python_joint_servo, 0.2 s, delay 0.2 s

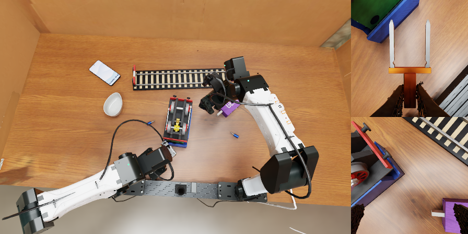R joints 16 96 82 -57 -20 -25, 348 -98 172, 18 40 -90, 70 -69 -17, 93. L joints -61 52 33 -52 -4 -10, 102 93 97, 23 -25 -94, -77 -64 -1, 11. Camera 28 31 901, 31 1 -95, 5 -100 1
right.servo_j([0.280, 1.678, 1.429, -0.997, -0.346, -0.433])
right.gripper.move(0.093)
left.servo_j([-1.060, 0.909, 0.579, -0.904, -0.073, -0.175])
left.gripper.move(0.011)

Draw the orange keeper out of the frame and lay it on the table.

right.servo_j([0.216, 1.695, 1.456, -1.009, -0.268, -0.223])
right.gripper.move(0.094)
left.servo_j([-0.975, 0.952, 0.348, -0.630, 0.018, 0.074])
left.gripper.move(0.000)
